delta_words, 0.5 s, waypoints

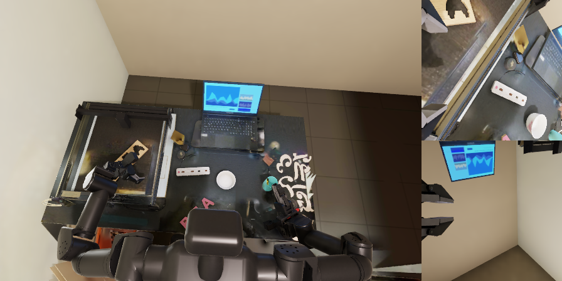R 334 1111 259, -36 -43 83, 27 -90 -35, 24. L -351 1229 375, 49 83 28, 51 -1 -86, 106. Camera 1363, 2 91 41, 100 -2 0

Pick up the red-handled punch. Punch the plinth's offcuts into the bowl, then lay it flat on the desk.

R right 18 down 30 near 30 tipnear 10 cw 20 tipleft 34 L right 64 away 7 tipaway 1 cw 8 tipright 2 open 1
